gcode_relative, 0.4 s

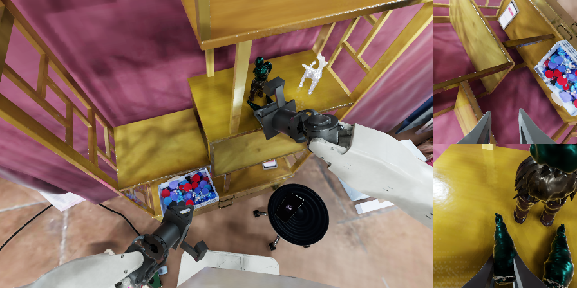R 531 -17 624, 64 51 -57, 63 -78 0, 16. L 265 159 473, 68 -35 -64, -57 30 -77, 27. Base. Head 6 62. Camera 155 65 1119, 47 5 -88, 10 -99 0

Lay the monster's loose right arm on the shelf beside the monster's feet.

T1 G91 G1 X0.0 Y0.0 Z0.0 A0.1 B0.1 C-0.1 S34.4
T2 G91 G1 X0.0 Y0.0 Z0.0 A0.0 B0.0 C0.0 S27.7
